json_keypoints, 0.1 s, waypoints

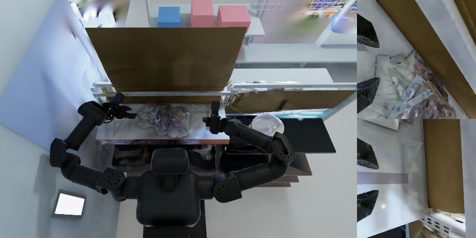R 469 -251 70, 60 -4 -80, -7 -100 -1, 39. L 530 267 58, 44 -47 -77, -71 -71 3, 54. Camera -134 -42 1161, 48 0 -88, 0 -100 0
{"right": {"points": [397.0, -246.5, 165.8, 471.2, -221.9, 70.2, 466.9, -280.4, 69.8]}, "left": {"points": [477.0, 323.3, 149.6, 503.2, 240.4, 59.0, 555.8, 292.9, 56.6]}}

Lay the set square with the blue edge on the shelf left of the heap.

{"right": {"points": [397.0, -246.1, 167.8, 471.3, -221.4, 72.1, 466.7, -281.0, 71.8]}, "left": {"points": [459.2, 282.3, 141.0, 510.1, 199.2, 61.3, 548.6, 264.0, 54.3]}}
